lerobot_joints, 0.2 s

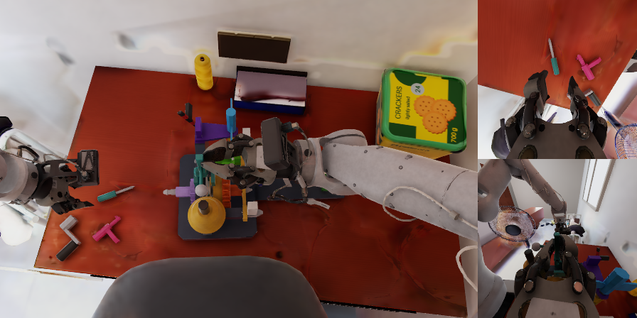R joints 52 -66 -66 -105 -2 -35 -64, 381 29 305, -4 99 14, 100 4 1, 9. L joints -66 -51 94 -103 23 -40 11, 389 316 74, 11 -40 -91, -98 -17 -4, 36. Camera 167 -24 852, 37 0 -93, 0 -100 0
{"right_j1.pos": 52.3, "right_j2.pos": -66.0, "right_j3.pos": -66.3, "right_j4.pos": -105.3, "right_j5.pos": -1.9, "right_j6.pos": -34.6, "right_j7.pos": -64.0, "right_grip.pos": 8, "left_j1.pos": -66.4, "left_j2.pos": -50.7, "left_j3.pos": 94.2, "left_j4.pos": -102.6, "left_j5.pos": 23.0, "left_j6.pos": -40.4, "left_j7.pos": 11.1, "left_grip.pos": 30}

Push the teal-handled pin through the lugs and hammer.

{"right_j1.pos": 52.3, "right_j2.pos": -66.0, "right_j3.pos": -66.3, "right_j4.pos": -105.3, "right_j5.pos": -1.9, "right_j6.pos": -34.6, "right_j7.pos": -64.0, "right_grip.pos": 0, "left_j1.pos": -65.0, "left_j2.pos": -52.7, "left_j3.pos": 95.4, "left_j4.pos": -102.5, "left_j5.pos": 17.1, "left_j6.pos": -39.1, "left_j7.pos": 9.4, "left_grip.pos": 31}
